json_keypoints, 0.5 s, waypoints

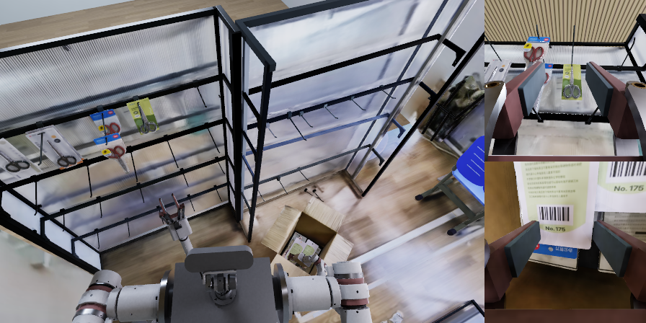R 325 -405 155, 20 20 -96, -60 -75 -28, 56. L 392 238 994, 50 22 84, 35 -94 3, 44. Camera -124 -36 1995, 57 -4 -82, -5 -100 1
{"right": {"points": [301.6, -429.2, 270.4, 347.9, -376.6, 165.9, 302.6, -434.0, 144.6]}, "left": {"points": [332.1, 212.1, 893.0, 403.1, 207.7, 994.8, 380.7, 268.1, 992.7]}}

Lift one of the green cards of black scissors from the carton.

{"right": {"points": [305.0, -427.3, 259.6, 352.0, -374.3, 155.1, 305.5, -433.1, 133.5]}, "left": {"points": [332.1, 213.0, 895.1, 403.2, 208.4, 997.2, 380.1, 270.5, 994.5]}}
